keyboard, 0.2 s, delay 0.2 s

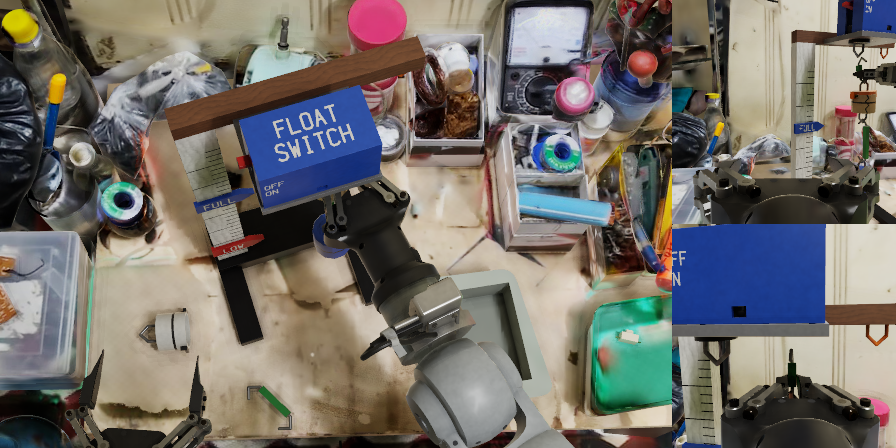R -16 833 416, -45 1 89, 89 1 45, 9. L -191 922 207, 7 14 99, 100 -1 -7, 97. Camera 1148, 0 93 36, 100 0 0

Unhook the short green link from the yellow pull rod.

R> d12 r3 w13 e1 x9
